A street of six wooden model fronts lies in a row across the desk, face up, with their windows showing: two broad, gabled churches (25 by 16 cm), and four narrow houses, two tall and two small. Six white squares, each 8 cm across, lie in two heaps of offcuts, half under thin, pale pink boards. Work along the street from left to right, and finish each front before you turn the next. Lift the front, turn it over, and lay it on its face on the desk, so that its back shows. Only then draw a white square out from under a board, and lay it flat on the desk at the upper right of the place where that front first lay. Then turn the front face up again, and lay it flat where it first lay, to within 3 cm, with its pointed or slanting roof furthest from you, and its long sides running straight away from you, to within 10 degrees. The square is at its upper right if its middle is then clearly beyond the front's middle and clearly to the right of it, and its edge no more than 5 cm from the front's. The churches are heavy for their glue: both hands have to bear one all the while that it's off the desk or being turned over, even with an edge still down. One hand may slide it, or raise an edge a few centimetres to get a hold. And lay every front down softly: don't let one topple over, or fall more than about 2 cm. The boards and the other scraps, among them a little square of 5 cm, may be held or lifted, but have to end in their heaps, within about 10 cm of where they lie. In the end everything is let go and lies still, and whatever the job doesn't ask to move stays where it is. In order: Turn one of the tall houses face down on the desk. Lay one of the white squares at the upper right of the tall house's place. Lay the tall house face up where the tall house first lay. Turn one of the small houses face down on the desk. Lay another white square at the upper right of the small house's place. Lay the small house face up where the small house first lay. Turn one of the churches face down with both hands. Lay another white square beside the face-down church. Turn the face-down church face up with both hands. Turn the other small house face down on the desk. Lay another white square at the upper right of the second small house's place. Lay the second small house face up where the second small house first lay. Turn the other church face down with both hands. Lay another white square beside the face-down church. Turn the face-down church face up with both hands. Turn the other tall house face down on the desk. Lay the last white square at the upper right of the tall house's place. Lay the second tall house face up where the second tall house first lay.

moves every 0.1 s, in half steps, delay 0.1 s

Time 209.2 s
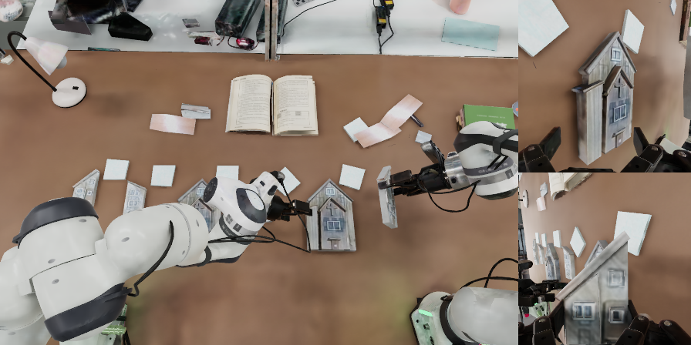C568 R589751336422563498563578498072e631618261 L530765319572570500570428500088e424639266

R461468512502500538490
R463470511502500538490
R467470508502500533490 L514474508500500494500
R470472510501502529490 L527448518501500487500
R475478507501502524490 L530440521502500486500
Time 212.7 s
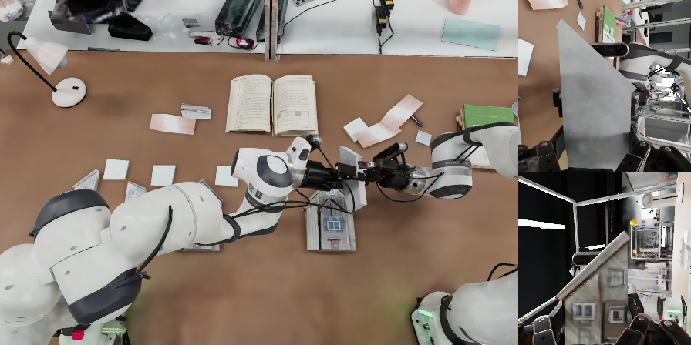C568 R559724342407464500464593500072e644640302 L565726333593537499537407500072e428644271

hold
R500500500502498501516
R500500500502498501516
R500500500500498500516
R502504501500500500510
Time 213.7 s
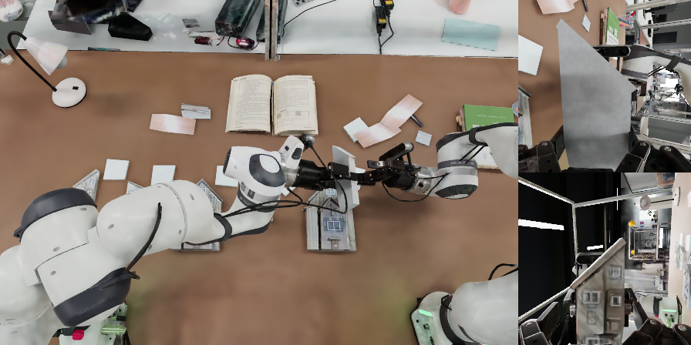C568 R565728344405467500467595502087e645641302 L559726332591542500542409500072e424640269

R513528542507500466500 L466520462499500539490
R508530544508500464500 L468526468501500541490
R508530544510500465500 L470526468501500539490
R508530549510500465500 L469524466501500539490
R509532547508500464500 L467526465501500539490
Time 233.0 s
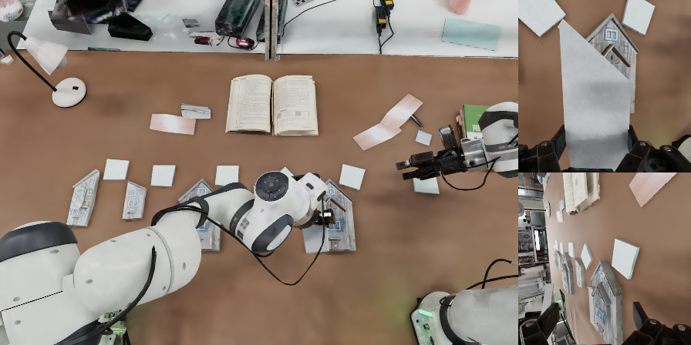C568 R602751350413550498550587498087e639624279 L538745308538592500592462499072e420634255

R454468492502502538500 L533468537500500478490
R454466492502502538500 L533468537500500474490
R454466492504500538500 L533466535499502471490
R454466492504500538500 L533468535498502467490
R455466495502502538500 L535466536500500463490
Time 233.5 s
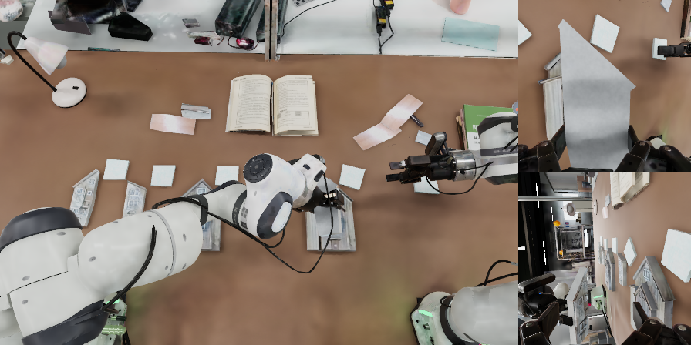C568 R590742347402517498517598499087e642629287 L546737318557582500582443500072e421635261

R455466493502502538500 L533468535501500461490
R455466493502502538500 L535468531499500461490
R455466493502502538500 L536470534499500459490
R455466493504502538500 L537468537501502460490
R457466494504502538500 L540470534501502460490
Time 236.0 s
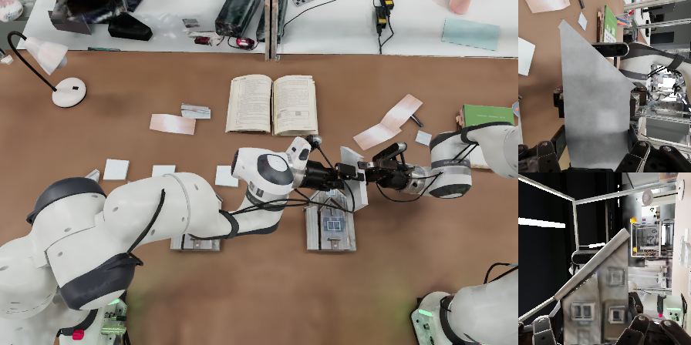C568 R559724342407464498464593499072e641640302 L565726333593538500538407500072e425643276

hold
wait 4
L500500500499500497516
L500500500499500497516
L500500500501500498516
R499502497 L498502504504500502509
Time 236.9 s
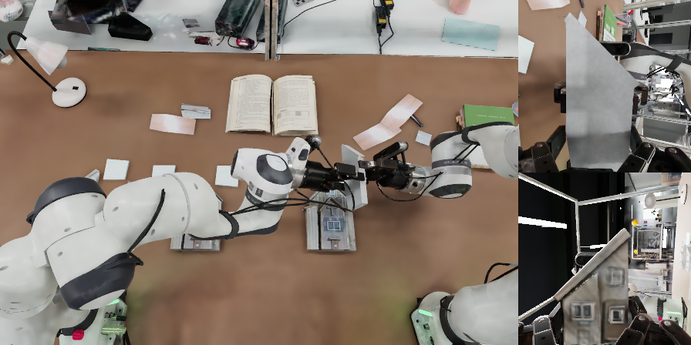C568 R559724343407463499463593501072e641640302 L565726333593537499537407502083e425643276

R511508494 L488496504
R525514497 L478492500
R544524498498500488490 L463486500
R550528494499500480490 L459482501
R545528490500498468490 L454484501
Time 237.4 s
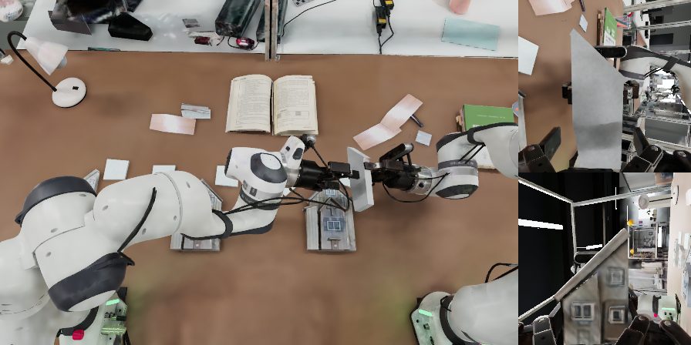C568 R566728342405468499468595500072e643640301 L560724333593537500537407501088e422640275

R537526489500498463490 L454484501
R532528489499500461490 L472492500
R530528489500500463490 L492498499
R531530487500498463490 L503504499
R530530489498498462490
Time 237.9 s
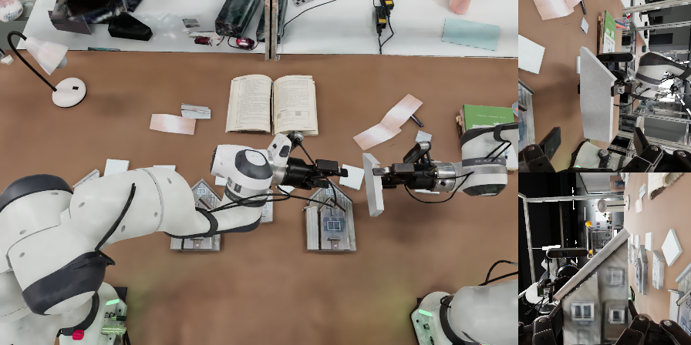C568 R576736340400501499501600501072e641629287 L553721333593537500537407501088e416635274

R532528489498500462490
R532528489500500463490
R532528489500500463490
R532530489499500461490
R532528489499500461490
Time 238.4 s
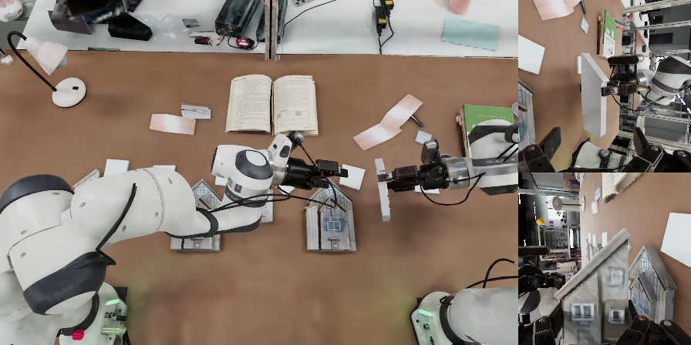C568 R585744339406535499535594501072e636621273 L553722333593537500537407501088e416635274

R532528489498500462490
R532530489500500463490
R534530490501498461490
R534526490499500461490
R533526492498500462490
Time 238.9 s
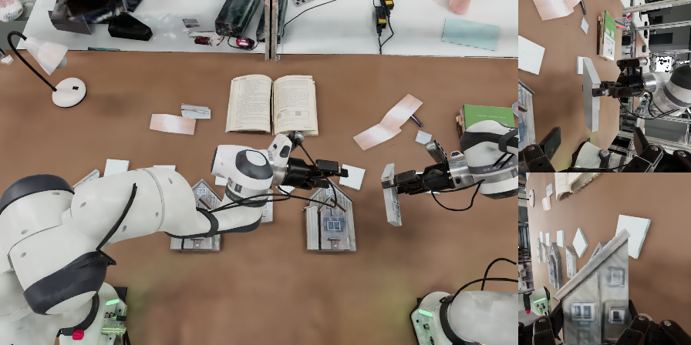C568 R594752337425566499566575501072e632618261 L553722333593537500537407501088e416635274

R534530490500500463490
R534530490500500463490
R534528490499500461490
R536528491499500461490
R535528493501500461490
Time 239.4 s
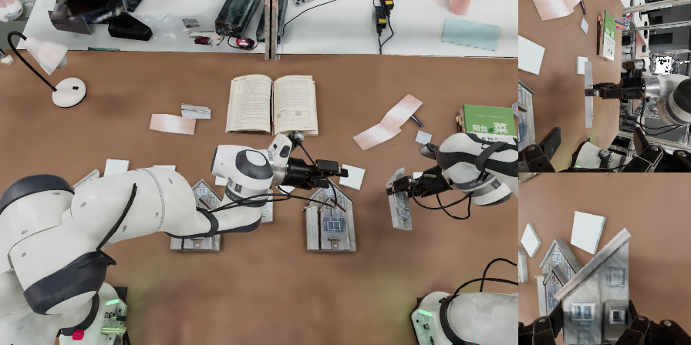C568 R603760335451587498587549501072e629617254 L553722333593537500537407501088e416635274

R536528491501500461490
R536528491501502461490
R538530492501502461490
R537538493500500463490
R536546497499500465490
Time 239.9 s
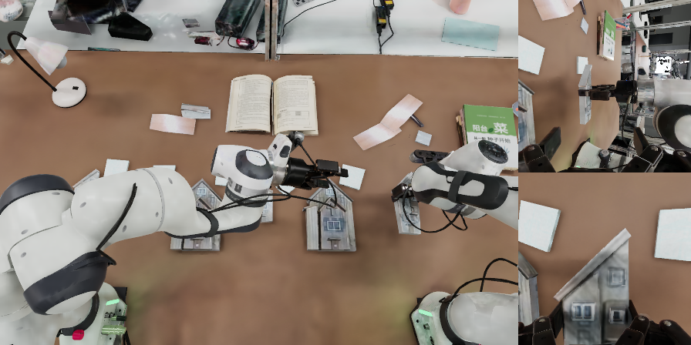C568 R612768332484599498599516501072e627617255 L553722333593537500537407501088e416635274

R524552499500500474490
R517554500502500484490
R507548503502502494490
R503542503
R500528504
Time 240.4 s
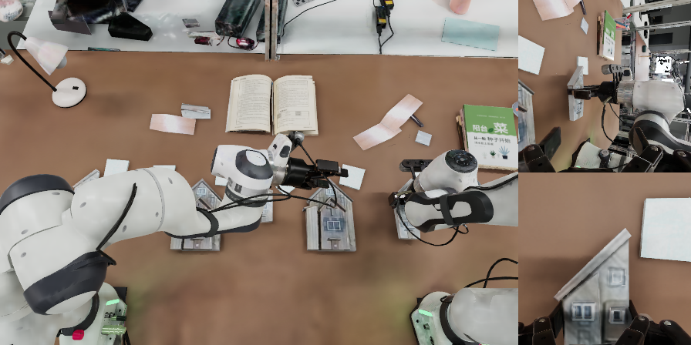C568 R617781331500600498600500501072e629620269 L553722333593537500537407501088e416635274

R500520504
R499514502
R499512502
R499506502
hold
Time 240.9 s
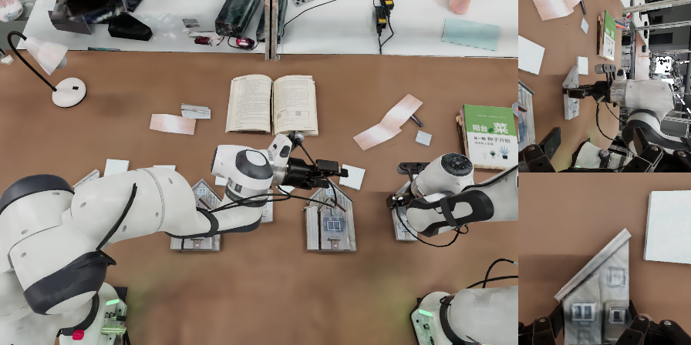C568 R617786331500600498600500501072e631622276 L553722333593537500537407501088e416635274

R499498502500500500515
R499498502500500500515
R499498502500500500515
R500498500500500500510
R501476498
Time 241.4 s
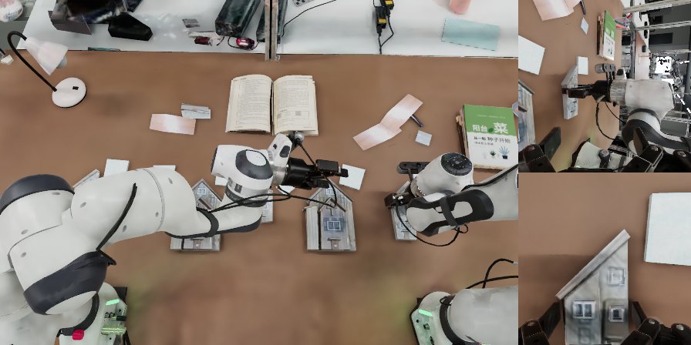C568 R617786332500600498600500501086e631622275 L553722333593537500537407501088e416635274

R500458500
R501452498
R499476497
R501486498
R502482501
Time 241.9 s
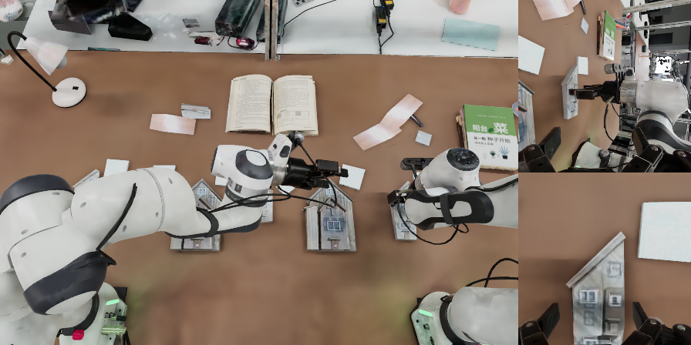C568 R617778332500600498600500501087e628619265 L553722333593537500537407501088e416635274

R500476500
R496480498
R499488497
R500488500
R500486500
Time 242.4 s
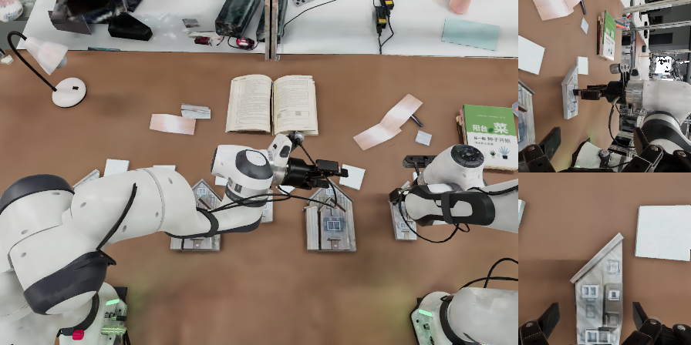C568 R617773332500600498600500501087e626618260 L553722333593537500537407501088e416635274

R500484500
R500492500
hold
hold
hold
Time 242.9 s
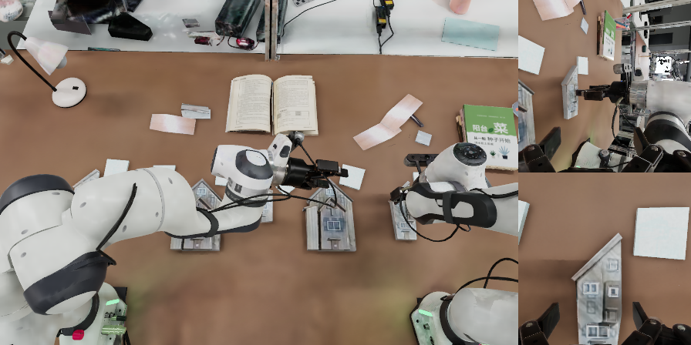C568 R617771332500600498600500501087e626617256 L553722333593537500537407501088e416635274

hold
hold
hold
hold
hold
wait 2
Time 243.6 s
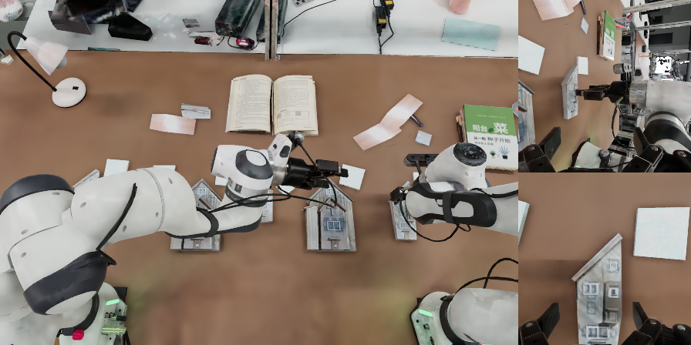C568 R617771332500600498600500501087e626617257 L553722333593537500537407501088e416635274

hold
hold
hold
hold
hold
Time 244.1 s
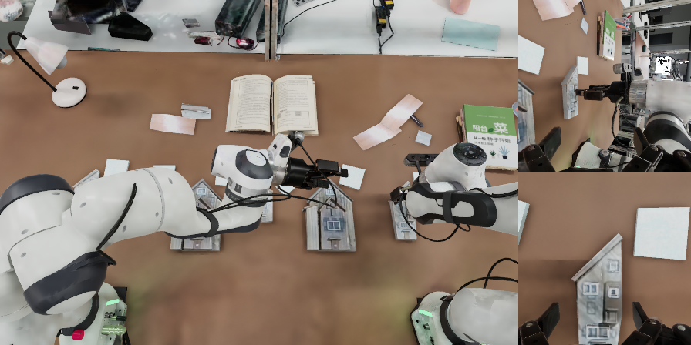C568 R617771332500600498600500501087e626617257 L553722333593537500537407501088e416635274

done
